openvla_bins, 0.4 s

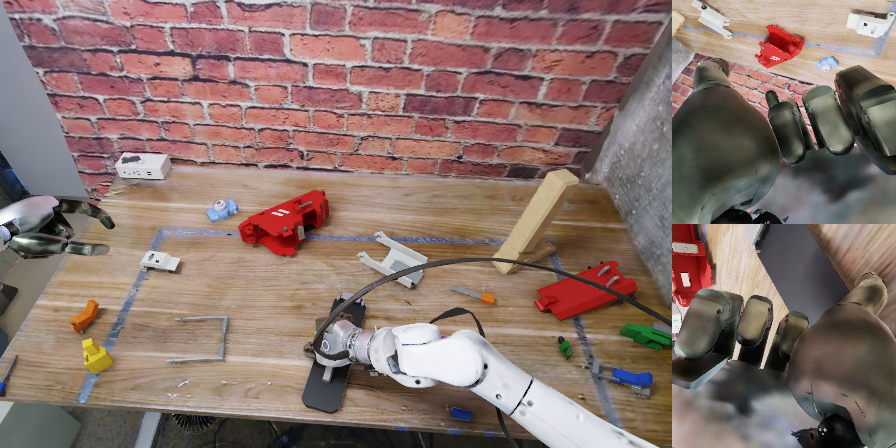R 7 257 921, 14 23 96, 96 19 -19, 94, tips -13 -110 247, -12 -220 248, 12 -136 156, 36 -137 150, 50 -146 133. L -385 26 721, 74 39 54, -27 -57 78, 51, tips -45 142 231, -45 205 228, -16 150 130, 6 152 125, 21 163 111. Camera 880, 0 -68 -74

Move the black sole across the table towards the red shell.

129 130 135 128 128 128 251 128 128 128 128 128 128 128 128 128 128 128 128 128 128 128 128 128 128 128 128 128 132 128 128 128 128 128 128 128 128 128 128 128 128 128 128 128
